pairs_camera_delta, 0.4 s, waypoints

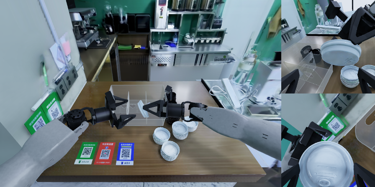R 28 65 610, -98 -6 17, 15 20 97, 80. L -50 65 602, 89 -16 42, 41 67 -62, 89. Base. Camera 635, 0 -81 -58

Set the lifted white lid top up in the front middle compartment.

R: position x=-11 y=-3 z=+2 rotation rx=-2.8 ry=-5.8 rz=+8.1 grip=-5 | L: position x=+10 y=+0 z=+3 rotation rx=+3.8 ry=+6.3 rz=+2.8 grip=-1 | base forward=+0 left=+0 turn_left=+0.0
